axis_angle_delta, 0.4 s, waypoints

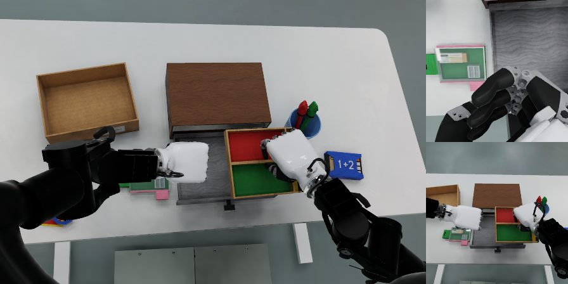R 383 -55 132, 10 47 -88, 94 23 23, 5, tips -44 128 181, -48 159 201, -49 123 148, -68 130 138, -87 137 128. L 361 124 103, 0 1 -100, 1 -100 -1, 0, tips 37 122 188, 39 159 197, 43 125 148, 65 130 140, 85 134 133. Camera 136 203 911, 34 -17 -92, -4 -99 17

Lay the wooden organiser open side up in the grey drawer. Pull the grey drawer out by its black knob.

right position: 2.1 5.5 -6.5; rotation: -0.56 0.82 -0.13 9.2; gripper: 0.0; thumb: 0.0 -0.1 0.0; index: 0.0 0.1 0.0
left position: 0.0 0.0 0.0; thumb: 0.0 0.0 0.0; index: 0.0 0.0 0.0
